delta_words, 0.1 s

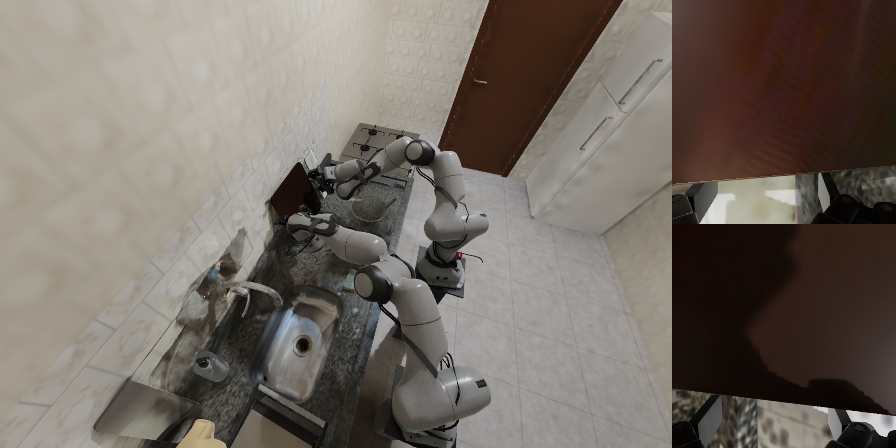R -145 1014 1150, -79 56 24, -53 -83 18, 83. L -270 1018 816, -76 55 34, 52 83 -19, 80. Camera 1150, 1 77 64, 100 -1 0

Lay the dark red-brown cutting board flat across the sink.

R close 1 L right 2 up 1 near 1 tipaway 0 open 1
